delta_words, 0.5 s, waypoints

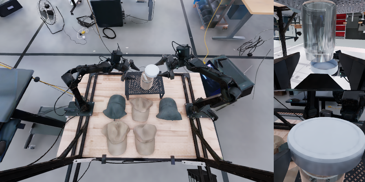R 139 601 446, -95 26 -16, -17 1 99, 79. L -4 678 464, 92 20 -34, 35 -1 94, 79. Camera 927, 0 90 43, 100 0 0

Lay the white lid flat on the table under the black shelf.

R right 75 down 10 away 15 cw 3 close 12 L right 1 down 1 tipaway 0 open 1
